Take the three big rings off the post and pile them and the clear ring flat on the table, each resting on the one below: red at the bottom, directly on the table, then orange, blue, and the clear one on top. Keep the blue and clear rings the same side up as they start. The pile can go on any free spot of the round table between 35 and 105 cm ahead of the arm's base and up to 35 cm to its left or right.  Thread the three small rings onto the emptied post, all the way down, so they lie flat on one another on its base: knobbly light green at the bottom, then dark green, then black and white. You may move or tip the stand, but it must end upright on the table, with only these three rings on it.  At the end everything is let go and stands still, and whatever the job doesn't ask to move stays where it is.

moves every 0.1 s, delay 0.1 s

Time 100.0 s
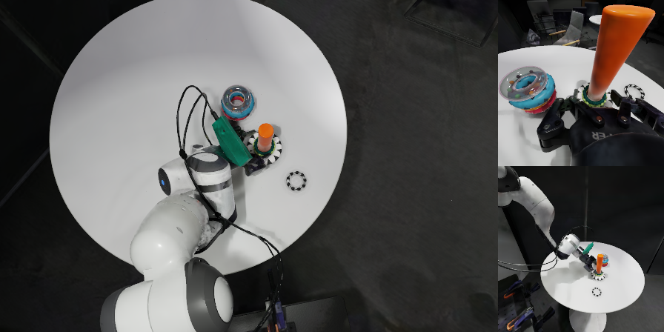C577 R505809337570557543553499415079e461684233

R506489427501496501500
R535498424501493501500
R552504425500492502500
R557506441500493503500
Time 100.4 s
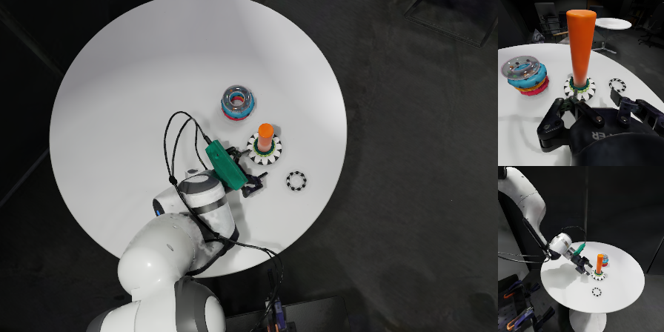C577 R508809318567556548560498420079e460675227

R555504457500494503500
R542501479501496503500
R532499495502497504500
R516496502502498504500
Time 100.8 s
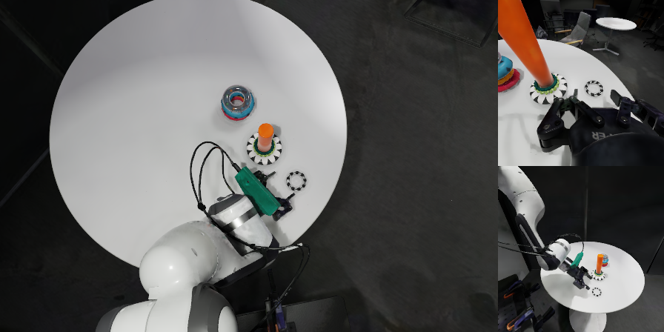C577 R522811308565557551564497423079e464673226

R506496504502499503500
R499495505502499503500
R496495505502499502500
R496495505502499502500
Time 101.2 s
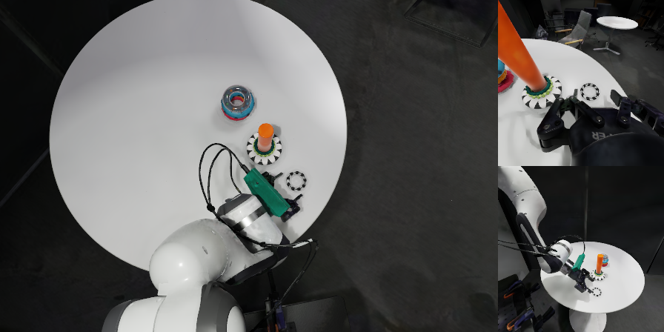C577 R526811308564557552564497424079e467673227

R496495504502500502500
R496495503
R497496502
R499497501
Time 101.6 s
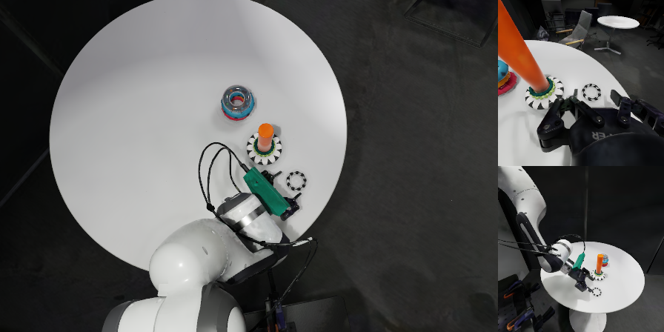C577 R525810309563557552565499424079e467673227

R500499499
hold
R501501498
R501501498
R501501498
R501501498
R501501498
